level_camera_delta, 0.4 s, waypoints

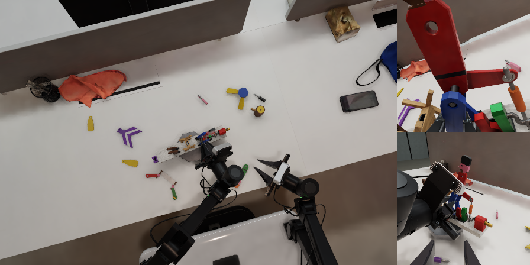R 220 1147 67, -87 6 49, 50 1 87, 28. L 24 1215 155, -47 20 86, 82 47 34, 17. Camera 1353, 0 99 16, 100 0 0

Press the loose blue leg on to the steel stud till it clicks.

R500500500500500500501 L497500507501500500483
